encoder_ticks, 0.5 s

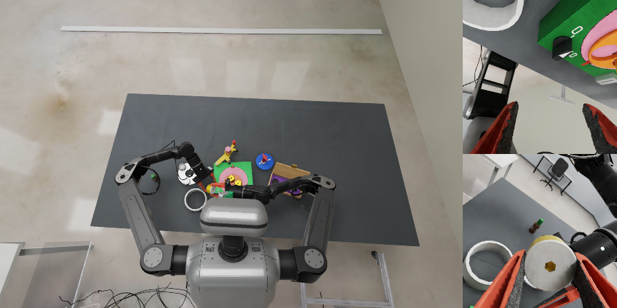R joints 17 151 -39 -76 -35 16, 280 100 260, 13 97 -22, 80 3 59, 41. L joints -29 144 -76 -31 75 -104, 317 124 166, -54 -43 -72, 68 -73 -8, 59. Camera 78 5 1225, 37 1 -93, 3 -100 0
2239,3766,1600,1180,1645,2233,41,1722,3692,1183,1693,2898,860,59

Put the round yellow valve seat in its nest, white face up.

2240,3766,1602,1179,1649,2233,34,1709,3718,1173,1743,2919,843,60
